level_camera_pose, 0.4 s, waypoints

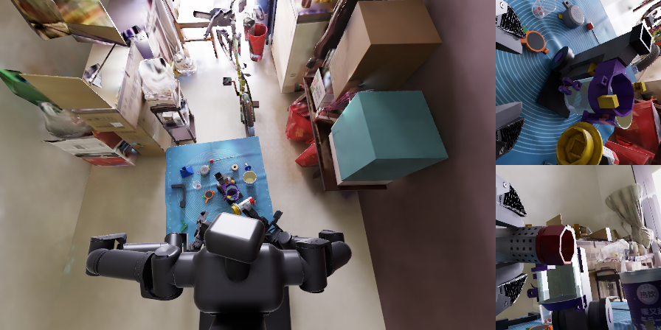R -35 1169 192, -73 -19 66, -24 97 1, 40. L -198 1163 140, 20 67 72, 90 17 -41, 58. Camera 1341, -1 94 35, 100 1 0
R491792298427481566476597501040 L451791285520567572590517459058

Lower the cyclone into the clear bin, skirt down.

R490792299428481567474597500000 L455788284535554576577530444069
